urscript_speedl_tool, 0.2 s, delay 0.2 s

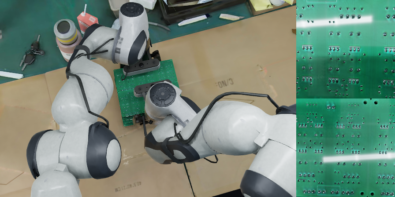R 23 1234 391, -3 99 12, 97 0 24, 88. L -26 1248 583, 5 99 -12, -97 2 -23, 88. Camera 1266, 0 93 36, 100 0 0

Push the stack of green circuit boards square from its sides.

speedl(in_tool([0.014, -0.013, -0.003, -0.03, 0.01, 0.14]), a=5) # right
rq_move(0) # right
speedl(in_tool([-0.001, -0.009, 0.000, -0.02, 0.00, 0.13]), a=5) # left
rq_move(0) # left
